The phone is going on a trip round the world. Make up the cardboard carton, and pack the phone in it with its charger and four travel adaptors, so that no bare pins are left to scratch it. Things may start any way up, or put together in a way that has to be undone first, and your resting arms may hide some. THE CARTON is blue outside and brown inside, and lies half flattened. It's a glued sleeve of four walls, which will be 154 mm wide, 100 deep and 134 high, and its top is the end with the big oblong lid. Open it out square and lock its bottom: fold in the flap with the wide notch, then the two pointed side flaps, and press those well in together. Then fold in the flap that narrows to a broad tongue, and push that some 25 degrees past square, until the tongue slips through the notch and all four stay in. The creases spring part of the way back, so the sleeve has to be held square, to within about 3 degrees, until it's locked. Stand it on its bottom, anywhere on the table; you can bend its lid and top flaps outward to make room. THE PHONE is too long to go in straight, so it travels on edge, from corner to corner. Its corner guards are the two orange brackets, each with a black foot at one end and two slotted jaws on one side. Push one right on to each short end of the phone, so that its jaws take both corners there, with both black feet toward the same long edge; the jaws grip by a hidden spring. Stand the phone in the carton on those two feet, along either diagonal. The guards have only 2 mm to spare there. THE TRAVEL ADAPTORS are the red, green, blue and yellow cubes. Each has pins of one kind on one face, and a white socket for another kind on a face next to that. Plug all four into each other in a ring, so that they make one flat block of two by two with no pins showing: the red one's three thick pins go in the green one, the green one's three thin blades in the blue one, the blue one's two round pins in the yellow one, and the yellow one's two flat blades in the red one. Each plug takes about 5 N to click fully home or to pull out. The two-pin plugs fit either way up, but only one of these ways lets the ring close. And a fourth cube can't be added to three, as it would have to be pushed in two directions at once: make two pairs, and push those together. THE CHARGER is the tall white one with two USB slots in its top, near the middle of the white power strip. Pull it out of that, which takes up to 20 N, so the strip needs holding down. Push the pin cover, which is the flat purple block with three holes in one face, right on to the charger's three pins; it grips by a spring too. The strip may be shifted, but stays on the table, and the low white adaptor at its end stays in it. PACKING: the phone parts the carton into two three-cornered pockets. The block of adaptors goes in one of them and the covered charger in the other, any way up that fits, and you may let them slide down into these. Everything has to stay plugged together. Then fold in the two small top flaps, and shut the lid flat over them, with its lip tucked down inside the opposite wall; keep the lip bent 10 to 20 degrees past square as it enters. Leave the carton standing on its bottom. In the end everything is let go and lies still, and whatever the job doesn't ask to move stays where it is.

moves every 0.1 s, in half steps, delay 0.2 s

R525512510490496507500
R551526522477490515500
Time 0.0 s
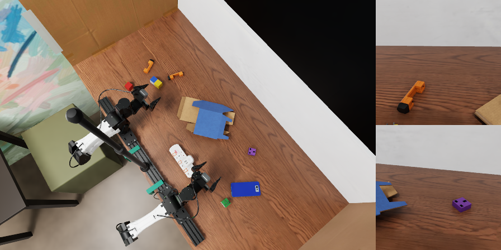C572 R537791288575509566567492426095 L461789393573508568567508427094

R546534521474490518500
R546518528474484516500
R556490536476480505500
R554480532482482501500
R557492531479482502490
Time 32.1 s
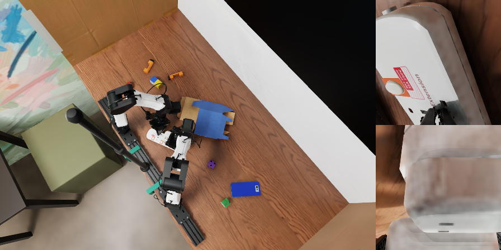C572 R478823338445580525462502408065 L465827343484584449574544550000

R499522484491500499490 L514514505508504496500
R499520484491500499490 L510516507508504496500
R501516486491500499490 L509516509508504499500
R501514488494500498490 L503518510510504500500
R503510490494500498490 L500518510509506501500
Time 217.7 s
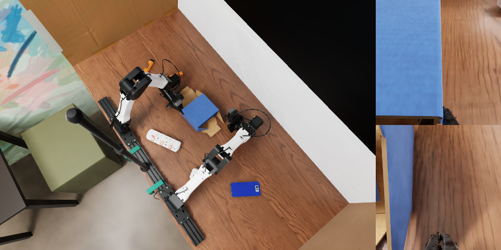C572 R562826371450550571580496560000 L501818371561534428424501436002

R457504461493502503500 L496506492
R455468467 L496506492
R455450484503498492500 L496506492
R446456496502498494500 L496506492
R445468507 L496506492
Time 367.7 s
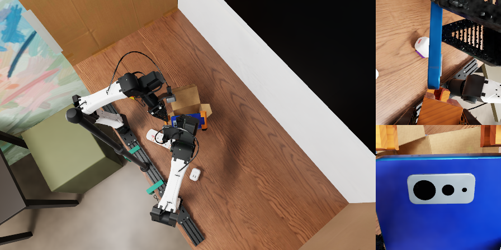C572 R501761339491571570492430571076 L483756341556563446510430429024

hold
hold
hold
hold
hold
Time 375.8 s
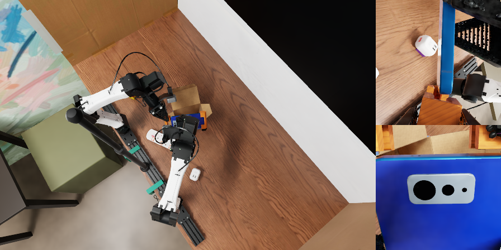C572 R501762339491572569492431572076 L482758342555562445511429431023

R502496501 L498494496
R500496500 L498496496
L500498497
hold
hold
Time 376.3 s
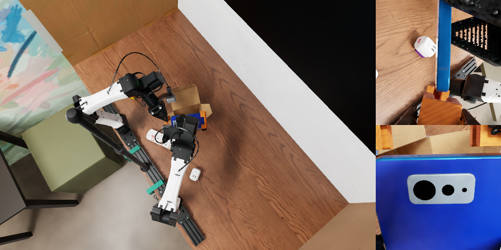C572 R501761339491572569492430571076 L482758341556562445510429430023

hold
L502498497
L506496495
L505496496
L504498498
L506498502
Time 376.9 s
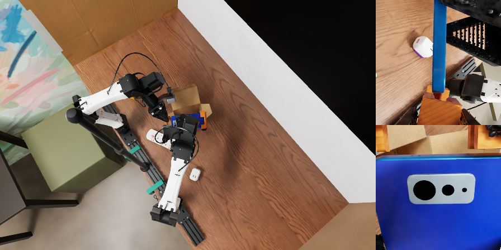C572 R501761339491572569492430571076 L482757341556561444509429430023

L510500503
L512500504
L515500503
L516500505
L518500506
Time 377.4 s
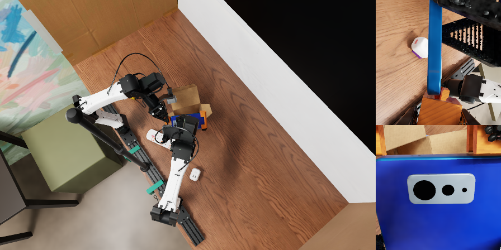C572 R501761339491572569492430571076 L483757340556561444509428431023

L515498506
R494498501 L513498507
R493498503 L511496508
R494498501 L511496508
R494498501 L510496507
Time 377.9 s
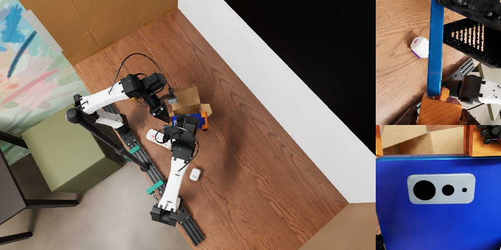C572 R502761339493572569492431572076 L484758340556561444509428431023

R493498503 L508494506
R492500501 L506494505
R492500501 L504496505
R490502500 L502496504
R490502500 L503496502
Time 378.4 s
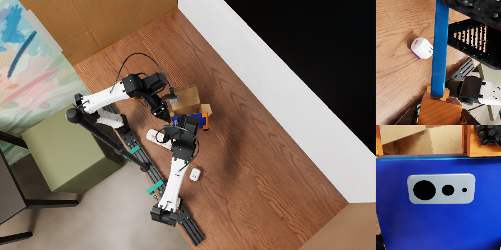C572 R503761339494572569492431571076 L485758340555561443510428431023

R490502500
R490502500
R490502500
R490502500
R492502501 L490498500
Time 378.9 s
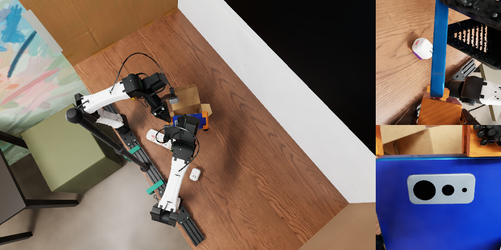C572 R503761339494572569492430571076 L485758340555562444510429431023

R492502501 L480498500
R490502500 L479498502
R493502500 L474500501
R500504500 L476502500
R503504500 L473502500
R507504500 L476504500
R511506498 L480506498
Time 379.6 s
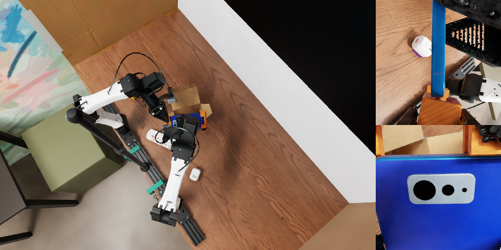C572 R501761340490571570492430571076 L483757340556562444509429430023

R514506498498506496490 L484508498
R514506498498506496490 L490508497
R514506498498506496490 L496508495
R514506498498506496490 L498508496
R511504498 L496508495
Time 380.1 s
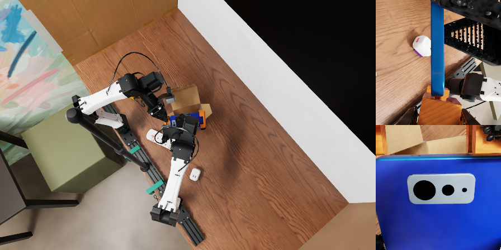C572 R500761340489571570491430570076 L482757340556562445509429430023

R508504499 L494510495494500505490
R506504499 L492510494495500506490
R506504499 L492510494495502506490
R504504498 L492508494495502504490
R503502500 L490508493495502504490
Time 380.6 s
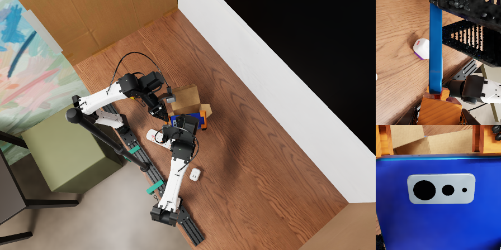C572 R501761340491571569491430571076 L483756341557561445508430429023

L490508493
L490506493
L490508493
L494508495
L494506498
L496502499
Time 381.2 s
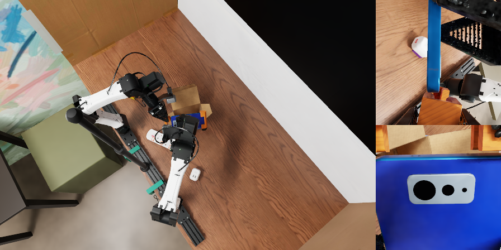C572 R501761340491572569491430571076 L482757340556561444508429431023

hold
hold
hold
hold
hold
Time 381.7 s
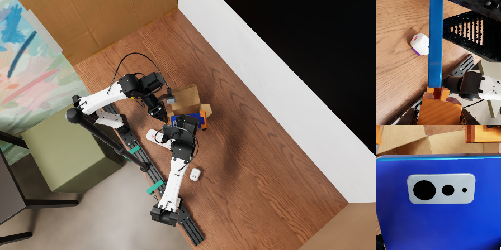C572 R501761340491572569491430571076 L482757340555561443508428431023

L503500507502496501490
L505498511503494502490
L503498510503494502490
L504498508503496502490
L504498508
L505496506
L507496507
L507496507
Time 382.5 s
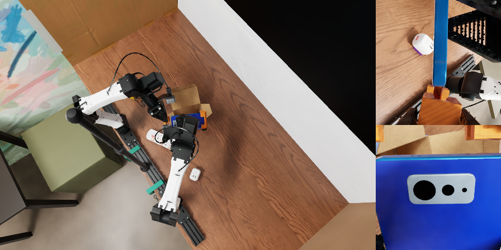C572 R501761340491572569492430571076 L481758340555562444510428431023

L505496506
L506494505
L505496504
L503498502
hold
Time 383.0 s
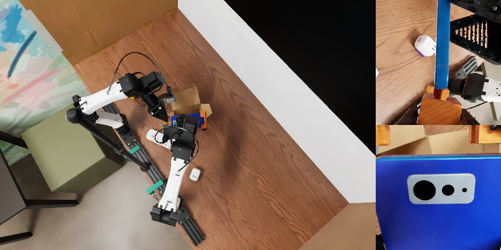C572 R501761340491572569492430571076 L482757341556562445510429430023

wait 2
L502498497
L505498494498502499490
L505498494
L505498494
L506498495
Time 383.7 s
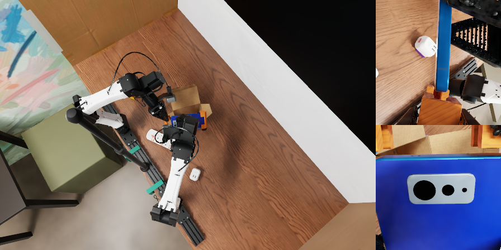C572 R501761340491572569492430571076 L482757341556563445512429430023

L509498494
L511498495
L511498495
L511498495
L511498495
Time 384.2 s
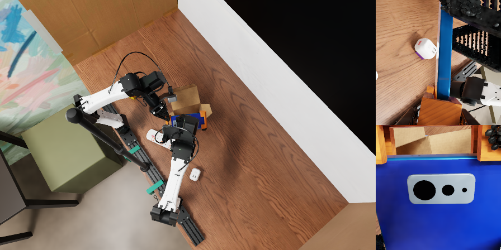C572 R501761340491572569492430571076 L484757342556562446512429431023

L508498496
L506498495
L505498494
L504498495
L504498495
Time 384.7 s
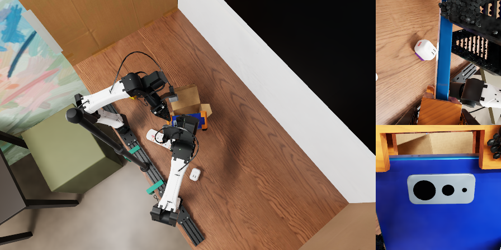C572 R501761339492572569492431571076 L485757342556562445512429431023

L504498495
L504498495
L502500494
L501500496
R496500502 L499500494
R496500502 L498500496
R496500502 L498500496
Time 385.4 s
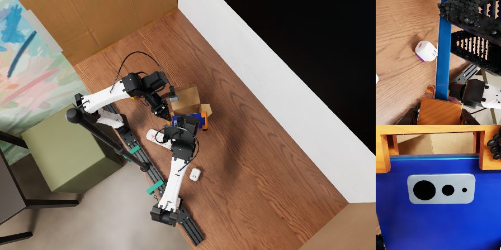C572 R502761339493572569492431572076 L485757342556563446511429430023

R496500502 L498498496
R496500502 L498498496
R496500502 L498500496
R496500502 L498500496
L498500496
R490500500502496501490 L506498499500500497490
R486500499502494504490 L512498501
R481500499501492506490 L516498502501498496490
R475500497501490506490 L522498504499498494490
R470500498500488507490 L524498505499496494490
R461502496500484510490 L528498506500498493490
R454500496500482510490 L530498507502498494490
R446500496501480513490 L531498508503498492490
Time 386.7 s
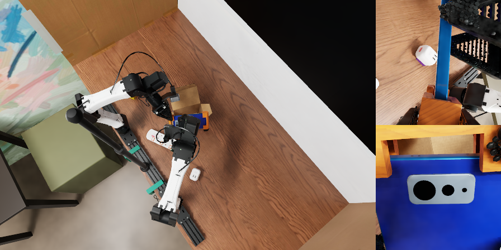C572 R503761339494572569493430571076 L487757342558562447511430430023

R444500496501478513490 L527498507503498492490
R441500497502476514490 L521496508503498492490
R442500498501476513490 L514500508502504501490
R451500496500480510490 L511500508500508507490
R452500498500482510490 L513500509499506504490
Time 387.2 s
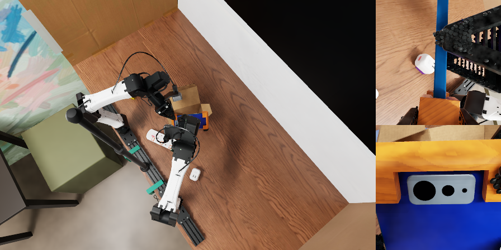C572 R503761339493572569493430572076 L490756343560561448510430429022

R454498499502482511490 L513498512
R451496499502480511490 L510496510502498494490
R451496499502480511490 L510498507503494492490
R451496499502480511490 L510498507503494492490
R450496501502480511490 L507498507502494494490
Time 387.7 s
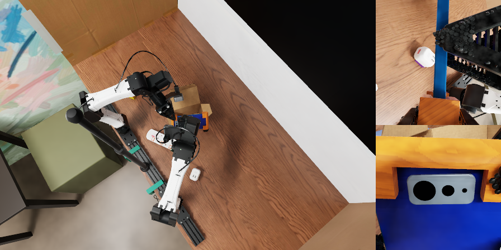C572 R503762339493573569494431572076 L490757342556562445510429430022

R457496501503482510490 L505500506
R463496500504484508490 L502500504501498498490
R467498501503486507490 L500500503
R473498503504488505490 L499500502499498502490
R479498502502490504490 L496502499
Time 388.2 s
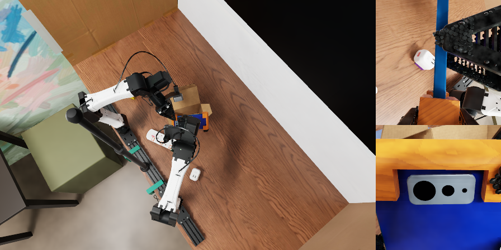C572 R503762339494573569494431572076 L490757342558561446509429430022

R480498503502492504490 L496502499498500503490
R480498503503490502490 L496502499
R480498503503490502490 L496500499
R480496503503492502490
R482496501503492502490
R483496503503492502490
R483496503503494502490
R486494502503494502490
R489494502
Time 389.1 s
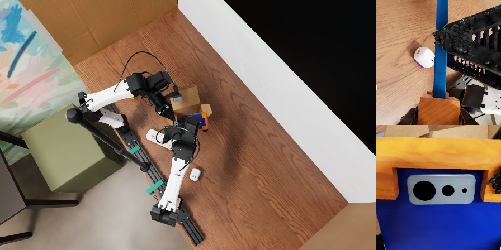C572 R502762339492573568493431572076 L490757342557562446510429430022

R489494502
R489494502 L503498500
R489494502
R489494502 L503498500
R489494502
R489494502
R489494502
R489494502
R489494502
R484496501502494504490 L505496504501498496490
R480496500501492506490 L508496506503494492490
R477498501500492507490 L511496508504492491490
R474500498499492509490 L512496511505490489490
R471502496497490510490 L513496512505488489490
R466502495496488512490 L515496513505488489490
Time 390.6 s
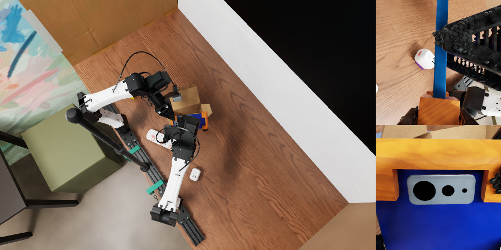C572 R502762339492572569493431572076 L490757343558562447510430430022

R466502495497488510490 L513498512504490491490
R466502495497488510490 L513498512505490494490
R471502496497488510490 L512498511504492495490
R474502496499490509490 L510500510502494497490
R481502496497492508490 L507500507
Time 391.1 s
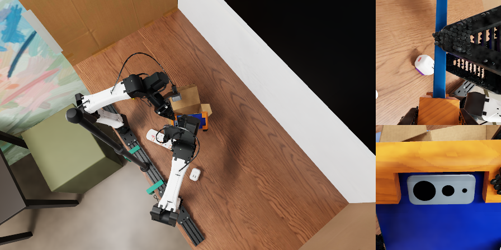C572 R502762339493572569494431572076 L490757343561560449510430430021

R487504498498494506490 L505502504502496501490
R487502498498494506490 L505502504
R492504497498496503490 L503502502500498500490
R498504499497498500490 L500502500500500503490
R498504499
R498504499
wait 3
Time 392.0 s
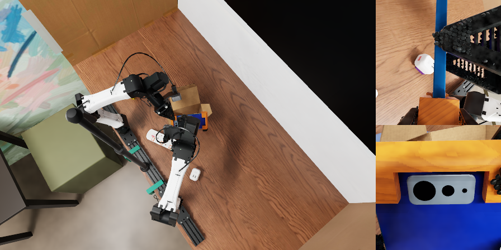C572 R502762339492572569494431572076 L490757343561560449511430430021

hold
hold
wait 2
L502498501501498498526
L502498501501498498526
L500498503500498500520
